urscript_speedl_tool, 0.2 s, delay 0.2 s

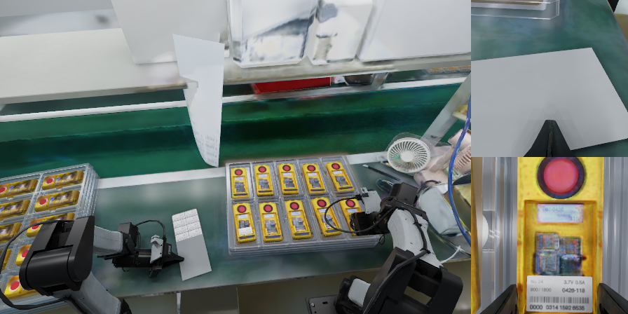R 385 770 363, -5 92 40, 100 1 10, 55. L -212 833 277, 89 44 11, 13 -3 -99, 0. Camera 847, -3 76 65, 100 3 0

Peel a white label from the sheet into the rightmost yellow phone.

speedl(in_tool([0.015, 0.002, -0.022, 0.23, 0.01, -0.48]), a=5) # right
rq_move(117) # right
speedl(in_tool([0.000, 0.000, 0.000, -0.02, 0.00, 0.02]), a=5) # left
rq_move(255) # left
